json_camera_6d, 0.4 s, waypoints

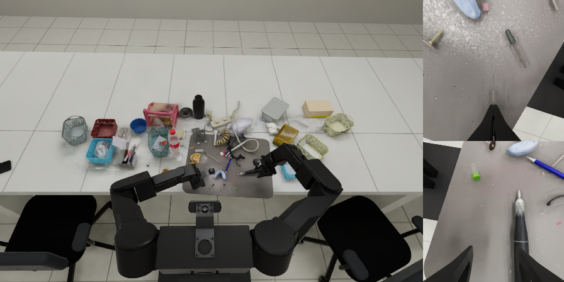R 249 169 1266, -52 56 64, -19 -81 56, 45. L -67 234 1273, 16 50 85, 36 78 -52, 1. Camera 1212, 3 -57 -82
{"right": {"position": [0.249, 0.169, 1.266], "rotation": [-0.834, -0.168, -0.525, -0.187, -0.809, 0.557], "gripper": 0.045}, "left": {"position": [-0.067, 0.234, 1.273], "rotation": [0.921, -0.385, 0.055, 0.355, 0.775, -0.522], "gripper": 0.001}}

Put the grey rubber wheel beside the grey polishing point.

{"right": {"position": [0.249, 0.170, 1.266], "rotation": [-0.834, -0.168, -0.525, -0.187, -0.809, 0.557], "gripper": 0.046}, "left": {"position": [-0.056, 0.245, 1.285], "rotation": [0.926, -0.375, 0.047, 0.343, 0.780, -0.523], "gripper": 0.000}}
